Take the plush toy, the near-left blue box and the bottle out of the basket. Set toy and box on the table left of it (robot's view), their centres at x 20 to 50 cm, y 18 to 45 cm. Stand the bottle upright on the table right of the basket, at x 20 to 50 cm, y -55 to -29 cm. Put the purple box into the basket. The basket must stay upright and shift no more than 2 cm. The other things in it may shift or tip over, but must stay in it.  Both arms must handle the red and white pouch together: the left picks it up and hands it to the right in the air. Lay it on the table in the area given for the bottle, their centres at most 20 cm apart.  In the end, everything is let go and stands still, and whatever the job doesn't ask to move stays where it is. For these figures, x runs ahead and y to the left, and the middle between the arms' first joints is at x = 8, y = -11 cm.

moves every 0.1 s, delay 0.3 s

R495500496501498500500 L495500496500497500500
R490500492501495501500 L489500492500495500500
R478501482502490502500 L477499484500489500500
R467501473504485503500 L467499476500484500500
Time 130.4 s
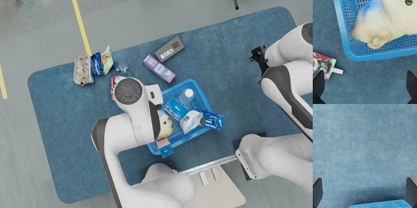C582 R603714314500600501531501405085e639632199 L488716278500600500527500404085e520632163

R466502470504485503500 L466499473500484501500
R464503465505483504500 L463499468499483502500
R464504463505482505500 L464499465499482502500
R465505463505482505500 L465500464499481502500
R464506463506482505500 L464501463499481502500
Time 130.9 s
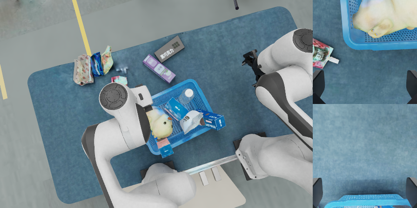C582 R595714309499600503542503409085e642633198 L479716274502600501540500408085e521633163

R463506462506481505500 L463501462499480502500
R464506464506482505500 L465502464499481502500
R464506463505482505500 L465501463499481502500
R464506464505481505500 L465501463499481502500
R465506465505482505500 L467501464499481501500
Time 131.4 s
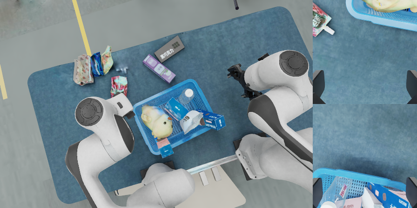C582 R581714298494600507560509420085e649637193 L465715264502600501560500420085e526634162

R464506465505481505500 L468501463499481501500
R464506464505481505500 L469500462498481501500
R466506465505482505500 L471499463498481502500
R466506465505482505500 L473498461498481502500
R465506464505481505500 L475497459498480501500
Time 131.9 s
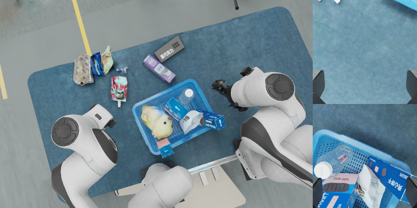C582 R566714285487599511577517438085e657640193 L450716252502600502579500438085e530634164

R467506466504481504500 L478497459498481501500
R466506465504481504500 L481497456498481501500
R465507465504481504500 L484497453498481501500
R464508467503482504500 L486496453498481501500
R463511467503481503500 L488496450499481501500
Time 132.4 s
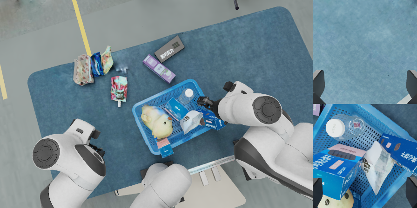C582 R554714275481597513586523455085e662641196 L441716241501600502590500456085e534635166

R461513468503481503500 L489496449499480501500
R462514470502482502500 L490496451499481501500
R463520473502481502500 L491497451498481501500
R464524476501481502500 L491497450498481501500
R467526480501481502500 L491497453498482500500
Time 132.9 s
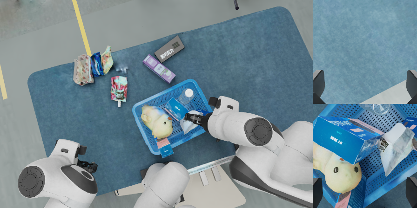C582 R542714264473595515593530477085e664639201 L434715225501600502598499479085e539636168

R469535485501481501500e465476526 L490497452498481500500
R472541490502481501500e460475527 L490497453498481500500
R476544493502483501500 L491497456498482500500
R484537495501488501500 L494498467497487499500
R488533495500489500500 L497499480497493499500
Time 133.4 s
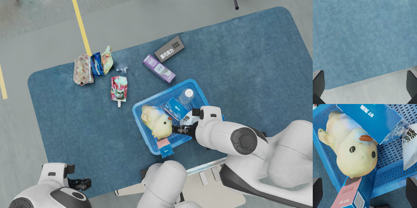C582 R530720257466593512594534500085e658633208 L429714208500600503600500502085e543637170

R490528495500490501500 L499500490497497499500
R491525495500491501500 L500501494496498499500
R493523496500492501500 L501502495496499499500
R494521496499493501500 L501502495496499499500
R495519497499494501500 L501502497497499499500
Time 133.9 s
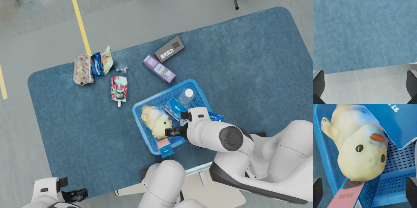C582 R524731257463592510592535515085e647627215 L427713200499600503599501514085e544637172

R496518497499495501500
R496518497499495500500
R497518497500495500500
R497516497499496500500
R498513497499497500500
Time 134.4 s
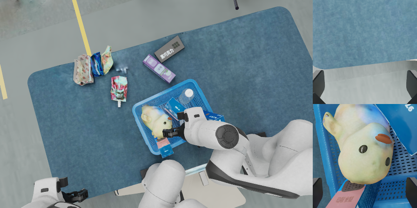C582 R522735257461592509591536521085e642625220 L427714198499600501599501516085e544637172

R499510497
R500507497
R500506497
R500506497
R500506497
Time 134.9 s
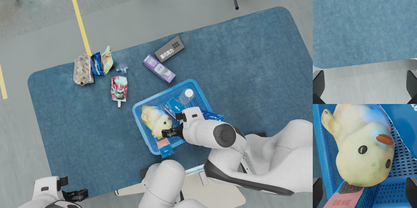C582 R521738257462592508590536524085e639624222 L427714199500600500599500516085e544636172

R500506498
R501504499
hold
hold
hold
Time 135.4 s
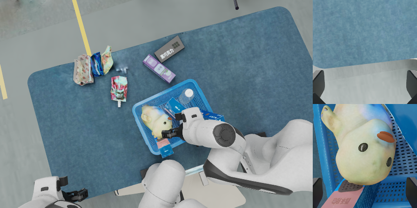C582 R521740256461592507590536525085e638624223 L427714199500600500599500516085e544636172

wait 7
R495507501
R490516503
R485528503
R481540503
R483537501
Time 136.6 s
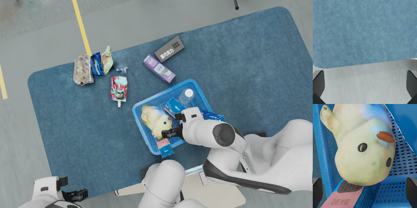C582 R521740257461592507590536525085e636624224 L427714199500600500599500516085e544636172

R482538500
R480533499
R479528500
R482521499
R483519500
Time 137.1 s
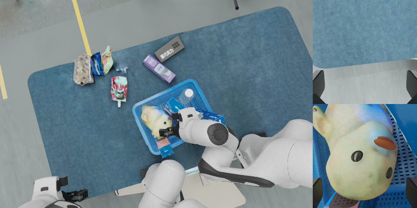C582 R518750258461592508590536525085e625623229 L427714199500600500599500516085e544636172

R485516501
R486515502
R486515502
R487515503
R487515503
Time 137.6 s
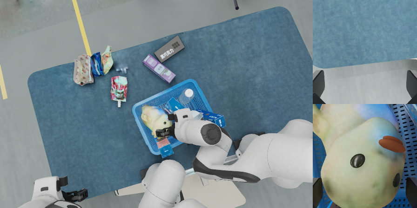C582 R515756258461592507590537524085e615624233 L427714199500600500599500516085e544636172

R487515502
R487512501
R489510500
R491508501
R492506502
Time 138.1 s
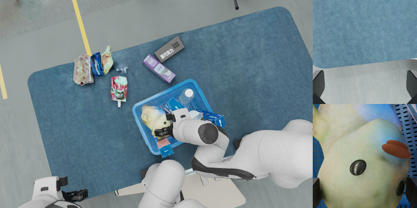C582 R513759258461592508589536526085e611625236 L427714199500600500599500516085e544636172

R492505502
R492504503
R492505502499501500460
R494505501499500500460
R496504500500500500460
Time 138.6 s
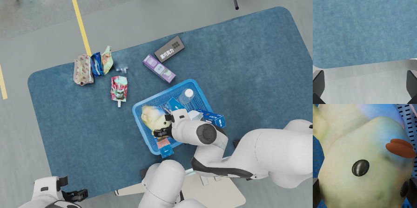C582 R513760258461592507590536526085e609625237 L427714199500600500599500516085e544636172

R499503499500500500460
R500502499500500500460
R500502499500500500460
R500501500500500500460
hold
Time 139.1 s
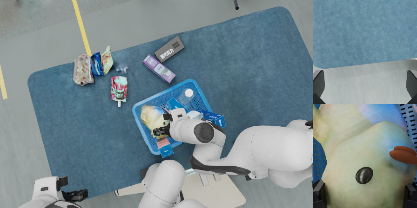C582 R511761258461592507590536525066e607626238 L427714199500600500599500516085e544636172

hold
hold
R500493500
R500485500
R500464500
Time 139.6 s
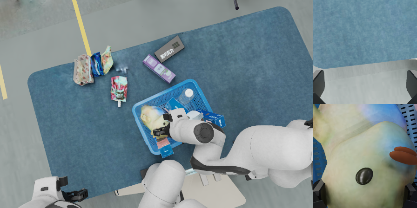C582 R511762258461592507590536525066e608626238 L427714199500600500599500516085e544636172

R501444500
R501421500
R503427499
R505419497502499503490
R507420494501498502490
R507419492500497501490
R495427492500494502490
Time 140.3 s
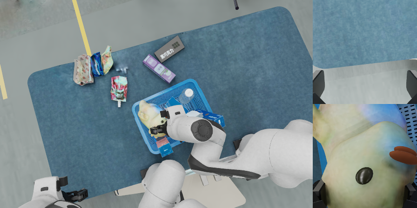C582 R508748260462592507591535524066e617624233 L427714199500600500599500516085e544636172

R483436491500490502490
R471457490500486502490
R463474489499483501490
R457487489499482501490
R452496489498482500490
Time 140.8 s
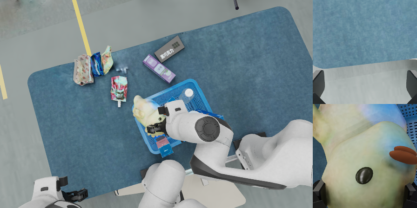C582 R504724261460591508589536528066e631623227 L427714199500600500599500516085e544636172

R448499489498482500490
R446498489497481501490
R459495488497485501490
R460496487497485501490
R460496486498484501490
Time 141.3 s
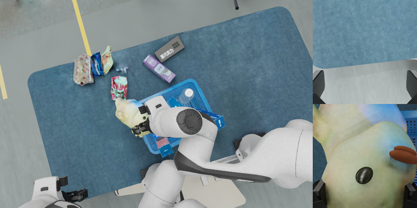C582 R489721262459591502582536545066e620623233 L427714199500600500599500516085e544636172

R457496485498482502490
R454500485498481502490
R452505485498481502490
R452508485497481502490
R453512484497481502490
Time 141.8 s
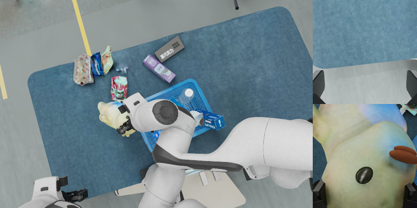C582 R474725262459591496573536558066e605627240 L427714199500600500599500516085e544636172

R454513484497481502490
R454513483497481503490
R465504482497485503490
R465504482497485503490
R465504483497484503490
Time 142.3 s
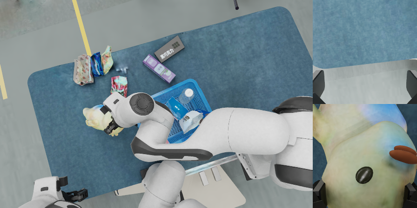C582 R457736263460591488559536573066e588635248 L427714199500600500599500516085e544636172

R461505483497482503490
R468500485497485503490
R467504486497486503490
R468508487497486503490
R468509486498485503490
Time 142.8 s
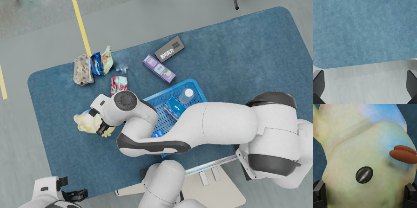C582 R447745262462591482548536580066e577644252 L427714199500600500599500516085e544636172

R473516486498487503490
R479521487498490504490
R485516487498492504490
R492515488499494504490
R497510488499495504490
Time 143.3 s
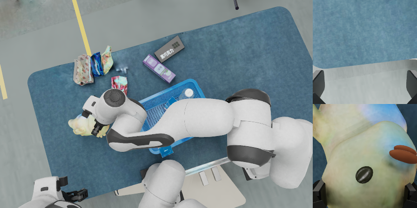C582 R439757262464590477538537585066e568654256 L427714199500600500599500516085e544636172

R503510488499495503490e501503508
R505509488498496502490
R509511488499496502490
R512511489499496501490
R513508489500496501490
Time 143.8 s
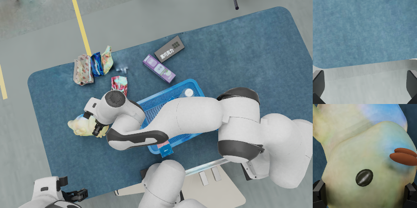C582 R437766262462589476534538586066e564661259 L427714199500600500599500516085e544636172

R513505490500497501490
R512501491500497501490
R511497491500497501490
R510494490499496501490
R510493490499496501490
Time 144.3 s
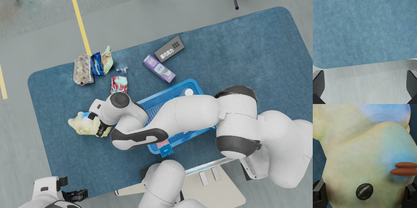C582 R439774261461589475534539586066e563663261 L427714199500600500599500516085e544636172

R508492490499497501490
R507490490499497501490
R506489490499497501490
R505488490499497501490
R505487490499497501490
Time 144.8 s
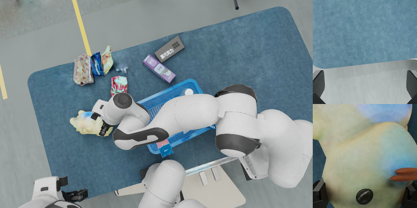C582 R441776261461589475534539586066e563663262 L427714199500600500599500516085e544636172

R505487490499497501490
R504487490499497501490
R504487491500497501519
R504487493500498500519
R503489496500499500519
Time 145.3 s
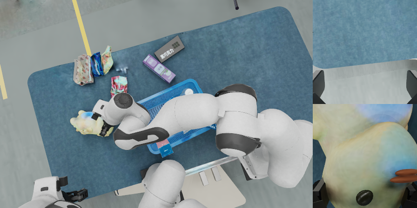C582 R442777261461589474533539586066e564663262 L427714199500600500599500516085e544636172

R502491499500500500512
R501495501
hold
R500503501
R500504502
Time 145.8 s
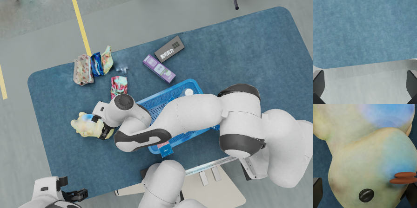C582 R442773258461588474530539587085e565661262 L427714199500600500599500516085e544636172

R499504502
R498503502
R497502501
R497502500
R497501499
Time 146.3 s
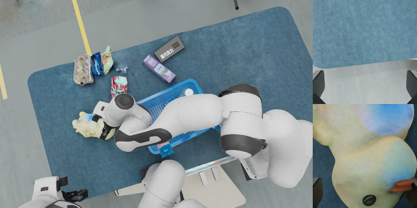C582 R443773259462588473531539587085e566660262 L427714199500600500599500516085e544636172

R497501499
R497501499
R499496501
R502490502
R506476506
R511463509
R513460509
R516453508
R518450505
R519448503
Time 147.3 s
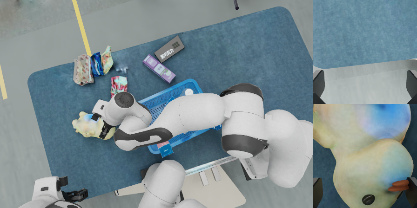C582 R443769260461588473531540586085e567658261 L427714199500600500599500516085e544637172

R518460501
R518459500
R519459501
R519454501500502498500
R518464501500503498500
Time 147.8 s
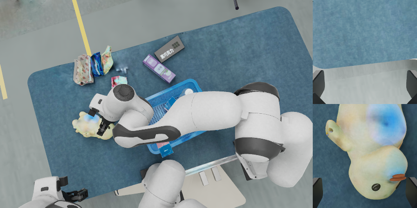C582 R445753263461588473530540587085e573650260 L427714199500600500599500516085e544637172

R523462502499506497500
R528463502499509497500
R528468502499509496500
R538470503499514495500
R546472504499518493500
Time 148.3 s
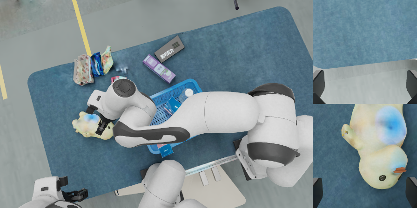C582 R447739264461588473530540586085e579643257 L427714199500600500599500516085e544637172

R541481504499515494500
R548485505499518493500
R552487506499521492500
R546492506499519493500
R551491506500521493500
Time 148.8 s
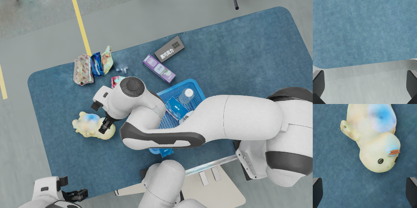C582 R457729265461589477545540580085e589635252 L427714199500600500599500516085e544637172

R554489506500523492500
R547491504500520494500
R550490506500521493500 L505501504499500499500
R554490509500523492500 L510502509498499499500
R546493508501519493500 L510502509
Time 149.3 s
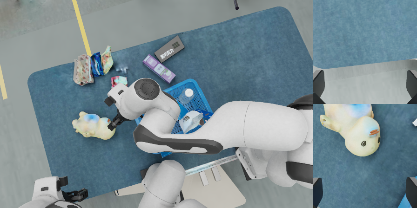C582 R468726267464591482564538567085e598630247 L427714199500600500599500516085e544637172

R546494511502519493477 L520503517495497498500
R546495513502519493477 L528505524493495497500
R545496514502519492480 L534506528491495497500
R546497517502519492500 L537507531490494497500
R546497519502520492500 L539507531490494497500
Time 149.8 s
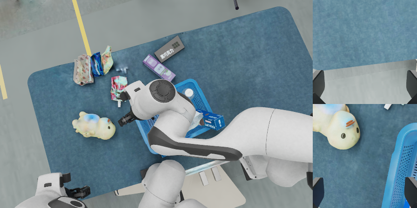C582 R482723269467593487580535548067e608626241 L431715202501600498599499516085e545637172

R546497520502520492500 L540507531490494497500
R538498516503516494500 L531504522492495498500
R538498516503516494500 L530505522492495498500
R539499517503517494500 L532505523491494498500
R542499519503518493500 L537506527490494497500
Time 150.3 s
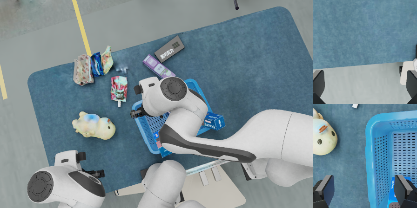C582 R493722274472596491591529530062e615624237 L443719214505599487598498520085e548638173

R536499516503515494500 L529505521491495498500
R537498517503515494500 L530505522491495498500
R539498517503517493500 L531506524491494498500
R542498519503519492500 L536507528490494497500
R536498516503515494500 L528506522491495497500
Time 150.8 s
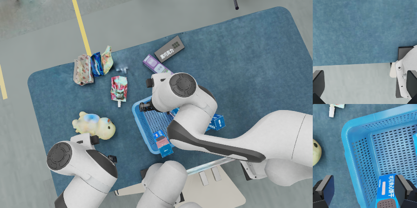C582 R501722278475597494596525515062e619623235 L453721223508598480597497524085e548639173

R537498517503515494500 L529507523490496497500
R539498517503517494500 L530508525489495496500
R543499519503519492500 L534509530487494495500
R536499516503515494500 L526507525489495495500
R537500517503516494500 L528505525488495495500
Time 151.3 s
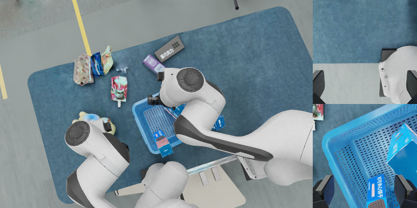C582 R510722282480598496598520499062e622623232 L464722231510596473596498529085e548638173

R538501517503517493500 L532503525488495494500
R542503519503519492500 L538502528487494494500
R544505521503520492500 L543502527486495495500
R544507522503521492500 L547501525486495495500
R545508522503521491500 L548500522486495495500
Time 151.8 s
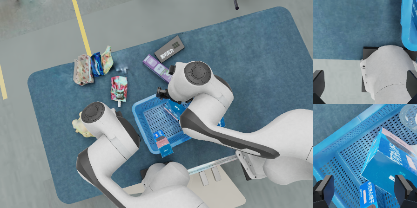C582 R519722287486599496597513481062e625623230 L475726238514593465594498534085e545636176

R536506516504516493500 L535499516489496496500
R534507515504515493500 L535498514489496496500
R534508515504516493500 L538498513489495495500
R536510515503517493500 L542498513488495495500
R533508514503514493500 L537499512489496496500
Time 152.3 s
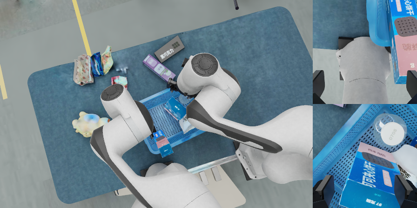C582 R530725294492600497592506460062e626623229 L491727245519587455592499539085e541633179

R527513511504511495500 L531504508491498497500
R521516508504508495500 L524507504492498497500
R517519506505506496500 L521509501493498497500
R513519506505505497500 L518510499494498498500
R511518507505504497500 L516511498495499498500
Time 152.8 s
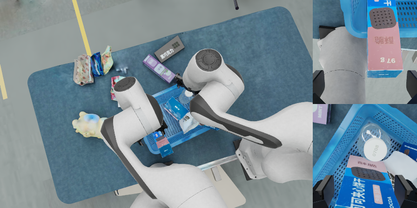C582 R537728297496600496586501449062e626623230 L502728246524584451591499542085e540632180

R509517508505504497500 L515511498495499498500
R508516509505503497500 L514510499496499499500
R507516509504503497500 L513510500496499499500
R507516509504503497500 L512510500497499500500
R506514508504503498500 L511509501497499500500
